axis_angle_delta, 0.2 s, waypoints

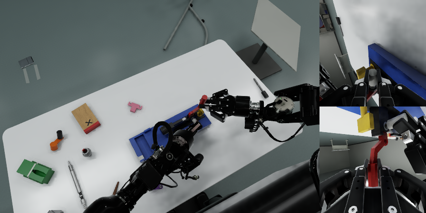R 390 -145 132, 62 74 -28, -75 66 8, 19. L 348 -103 60, 37 -75 -55, -1 59 -81, 16. Camera 136 167 847, 40 -20 -89, -45 -89 0

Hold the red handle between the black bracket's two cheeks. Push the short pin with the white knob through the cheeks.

right position: -0.1 -0.1 -0.5; rotation: -0.53 0.72 -0.44 0.6; gripper: 0.0
left position: 0.0 0.0 0.0; gripper: 0.0
